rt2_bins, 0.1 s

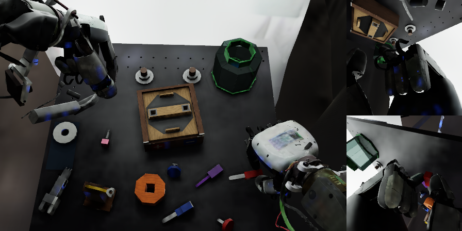R 380 -183 37, -10 62 -78, -97 -22 -6, 10, tips 41 88 64, 42 51 69, 23 74 2, 36 73 -13, 47 71 -29. L 501 88 173, -35 -71 -61, 84 6 -55, 23, tips 34 -96 76, 32 -45 78, 25 -73 17, 41 -70 5, 56 -67 -8. Camera 165 -14 701, 46 -1 -89, -2 -100 0

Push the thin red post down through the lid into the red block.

0 131 133 132 123 120 139 255 128 128 128 128 128 128 128 128 128 128 128 128 128 128 128 128 128 128 128 128 128 182 128 128 128 128 128 128 128 128 128 128 128 128 128 128 128
